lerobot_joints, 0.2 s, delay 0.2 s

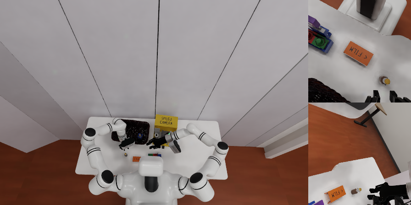R joints 51 78 42 77 141 -57 28, 268 24 255, -21 84 -50, 38 54 75, 33. L joints -65 -71 -19 -75 -106 67 -69, 286 213 106, -21 -4 -98, -48 88 6, 25. Camera -96 -8 1435, 52 1 -85, 4 -100 1
{"right_j1.pos": 50.5, "right_j2.pos": 77.9, "right_j3.pos": 41.7, "right_j4.pos": 77.2, "right_j5.pos": 141.2, "right_j6.pos": -57.3, "right_j7.pos": 28.0, "right_grip.pos": 53, "left_j1.pos": -65.4, "left_j2.pos": -70.9, "left_j3.pos": -19.3, "left_j4.pos": -74.8, "left_j5.pos": -106.2, "left_j6.pos": 67.4, "left_j7.pos": -68.9, "left_grip.pos": 40}

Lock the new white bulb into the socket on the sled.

{"right_j1.pos": 50.5, "right_j2.pos": 77.8, "right_j3.pos": 41.7, "right_j4.pos": 77.1, "right_j5.pos": 141.2, "right_j6.pos": -57.2, "right_j7.pos": 28.0, "right_grip.pos": 54, "left_j1.pos": -75.8, "left_j2.pos": -75.7, "left_j3.pos": -21.7, "left_j4.pos": -66.1, "left_j5.pos": -103.5, "left_j6.pos": 70.5, "left_j7.pos": -102.6, "left_grip.pos": 41}
